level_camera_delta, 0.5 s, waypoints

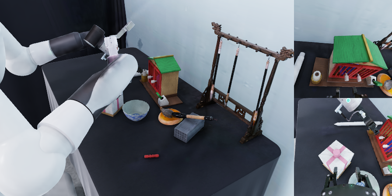R -121 463 820, -15 61 77, 97 -5 23, 47. L -40 506 1040, 76 65 3, 32 -33 -89, 34. Camera 621, 0 54 84, 100 0 0

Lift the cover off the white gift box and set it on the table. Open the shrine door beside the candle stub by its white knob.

R483496511497494503499 L502501498498499502500
